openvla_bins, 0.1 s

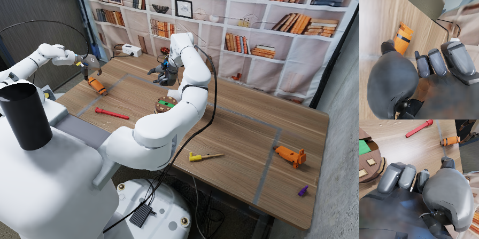R -145 -218 1229, -91 27 30, -40 -55 -73, 48, tips -66 -135 233, -63 -195 232, -28 -136 138, -7 -141 132, 7 -152 120. L -532 -265 1414, -43 30 85, 64 -56 53, 63, tips -74 130 222, -74 207 222, -32 148 126, -15 158 120, 5 162 111. Camera 965, 0 -68 -73

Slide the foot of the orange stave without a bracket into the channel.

128 128 128 128 128 128 134 128 128 128 128 128 128 128 128 128 128 128 128 128 128 128 129 129 128 127 128 128 178 128 128 128 128 128 128 128 128 128 128 128 128 128 128 128
